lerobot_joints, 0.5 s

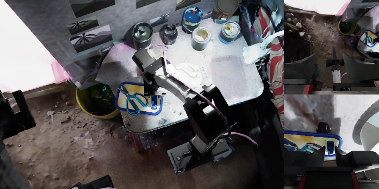R joints 15 100 59 -46 3 37, 263 -149 18, 8 -4 -100, -38 -93 1, 32. L joints 11 85 111 -87 5 11, 273 276 311, 49 0 -87, -1 -100 -1, 87. Camera 48 -14 1051, 22 -9 -97, -37 -93 0
{"right_j1.pos": 14.5, "right_j2.pos": 99.5, "right_j3.pos": 58.7, "right_j4.pos": -45.7, "right_j5.pos": 3.1, "right_j6.pos": 36.6, "right_grip.pos": 37, "left_j1.pos": 11.1, "left_j2.pos": 84.7, "left_j3.pos": 110.7, "left_j4.pos": -87.3, "left_j5.pos": 5.3, "left_j6.pos": 10.7, "left_grip.pos": 100}

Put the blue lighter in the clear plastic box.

{"right_j1.pos": 14.6, "right_j2.pos": 97.9, "right_j3.pos": 61.3, "right_j4.pos": -48.0, "right_j5.pos": 3.2, "right_j6.pos": 36.6, "right_grip.pos": 0, "left_j1.pos": 11.1, "left_j2.pos": 84.7, "left_j3.pos": 110.7, "left_j4.pos": -87.3, "left_j5.pos": 5.3, "left_j6.pos": 10.7, "left_grip.pos": 100}
